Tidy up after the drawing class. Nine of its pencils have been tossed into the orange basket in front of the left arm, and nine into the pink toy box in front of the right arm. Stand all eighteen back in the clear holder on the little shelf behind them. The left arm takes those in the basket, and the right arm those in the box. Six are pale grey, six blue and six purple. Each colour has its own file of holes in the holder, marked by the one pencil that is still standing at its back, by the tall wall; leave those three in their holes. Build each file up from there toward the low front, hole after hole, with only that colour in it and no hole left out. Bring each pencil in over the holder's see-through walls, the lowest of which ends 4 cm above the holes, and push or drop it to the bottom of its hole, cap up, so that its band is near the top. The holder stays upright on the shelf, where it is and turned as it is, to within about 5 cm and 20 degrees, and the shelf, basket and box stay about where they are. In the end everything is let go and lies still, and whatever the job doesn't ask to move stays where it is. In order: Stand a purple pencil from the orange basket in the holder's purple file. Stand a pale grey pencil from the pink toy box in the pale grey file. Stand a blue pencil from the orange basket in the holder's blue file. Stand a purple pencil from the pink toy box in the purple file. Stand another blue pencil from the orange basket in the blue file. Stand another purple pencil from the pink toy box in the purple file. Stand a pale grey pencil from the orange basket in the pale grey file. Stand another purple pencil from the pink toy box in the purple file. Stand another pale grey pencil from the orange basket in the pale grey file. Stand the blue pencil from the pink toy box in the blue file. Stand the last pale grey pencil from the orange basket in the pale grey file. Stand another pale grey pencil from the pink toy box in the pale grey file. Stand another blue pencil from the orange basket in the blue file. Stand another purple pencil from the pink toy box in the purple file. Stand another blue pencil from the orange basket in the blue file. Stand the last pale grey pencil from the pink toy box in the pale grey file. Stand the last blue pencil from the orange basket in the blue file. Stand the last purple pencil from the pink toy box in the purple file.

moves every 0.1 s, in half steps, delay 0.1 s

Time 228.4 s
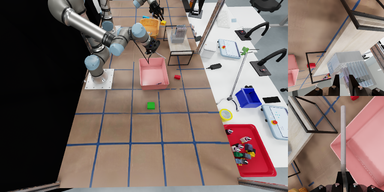C560 R525678463537583542442556441007 L548678571553560441585466541017

R602362625617578542493 L397570559598546523500
R606368631619570548493 L399572557594550527500
R608374635619564554493 L403574557590552531500
R610382638619554560493 L407578555586556535500
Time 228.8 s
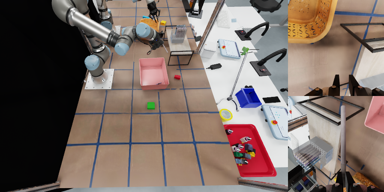C560 R538662478544563564421561495007 L535687578537585463593464510017

R612390640617546562493 L409580553585558539500
R586416611593532551493 L433562541562544531500
R594420623587524551493 L435572539556542531500
R606422639585520551493 L435582541550540531500
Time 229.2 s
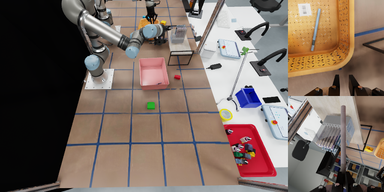C560 R550649493548541578413536534007 L525697584518598488596480479017

R620428654571514543493 L435604539542534527500
R630436668556508535493 L437620539532528524500
R622452660538504523493 L448620531522518516500
R610468644524502514493 L462612523512510510500
